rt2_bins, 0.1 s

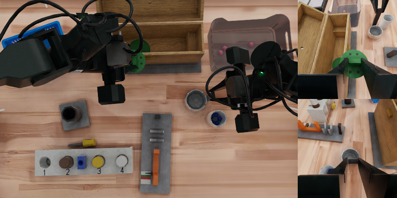R 91 -153 100, -8 71 -70, 100 10 -1, 16. L 164 41 145, 13 -67 -73, -99 -9 -10, 22. Camera 2 1 858, 11 0 -99, 0 -100 0

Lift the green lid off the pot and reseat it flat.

0 128 128 127 128 128 128 255 128 128 128 128 128 128 255
